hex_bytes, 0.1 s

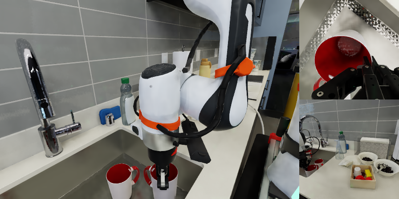R 24 379 316, 2 100 5, -7 6 -100, 7. Camera 519, -1 33 94, 100 4 0

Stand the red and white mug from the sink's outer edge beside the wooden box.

80C7EF7318017FA7F5FFF
